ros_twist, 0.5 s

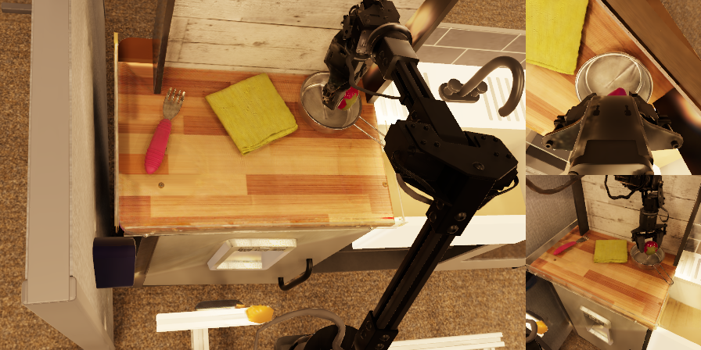R 377 -70 59, -10 -10 -99, 71 -70 0, 35. Camera -2 256 704, 35 -28 -90, -9 -96 26

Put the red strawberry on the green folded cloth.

twist: {linear: {x: -0.003, y: 0.023, z: -0.003}, angular: {x: 0.00, y: 0.00, z: 0.00}}
gripper: {position: 0.030}
